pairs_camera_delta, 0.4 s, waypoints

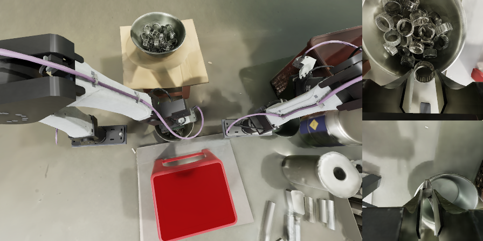R 453 -116 585, -31 -20 93, 89 -41 21, 16. L -59 20 624, 25 17 95, 22 95 -23, 34. Camera 740, 4 -25 -97

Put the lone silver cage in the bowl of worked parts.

R: position x=+75 y=+46 z=+76 rotation rx=+2.2 ry=+4.9 rz=+10.2 grip=-16 | L: position x=+13 y=+0 z=-2 rotation rx=-0.1 ry=+3.6 rz=+1.1 grip=-7
